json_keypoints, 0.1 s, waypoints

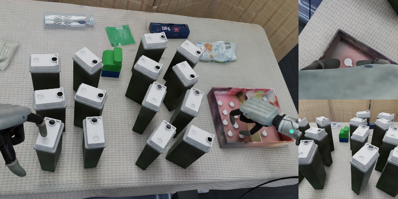R 332 -365 67, -22 36 -91, 86 51 0, 28, tips -13 97 120, -29 119 145, -31 81 89, -41 86 70, -56 84 59. L 212 263 254, -46 -51 -72, 89 -31 -34, 94, tips -11 71 140, -2 152 148, 13 80 96, 28 85 79, 41 88 63. Camera -5 199 853, 47 -28 -83, -14 -96 25
{"right": {"points": [358.5, -408.7, 175.4, 311.4, -377.5, 66.8, 353.1, -352.9, 66.6], "thumb": [-12.9, 96.6, 119.6], "index": [-29.2, 119.2, 144.7], "middle": [-30.6, 80.9, 89.5], "ring": [-40.8, 86.3, 69.9], "little": [-55.7, 84.1, 58.8]}, "left": {"points": [266.9, 325.1, 340.4, 262.2, 245.5, 234.2, 161.1, 281.2, 273.1], "thumb": [-11.2, 71.4, 140.0], "index": [-1.6, 152.5, 148.3], "middle": [13.5, 79.8, 96.2], "ring": [27.6, 85.3, 78.9], "little": [41.4, 87.5, 63.5]}}

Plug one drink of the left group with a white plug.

{"right": {"points": [356.2, -410.8, 169.6, 311.6, -378.8, 60.4, 351.9, -355.2, 60.8]}, "left": {"points": [266.9, 325.5, 338.3, 262.3, 245.8, 232.1, 161.2, 280.9, 271.3]}}
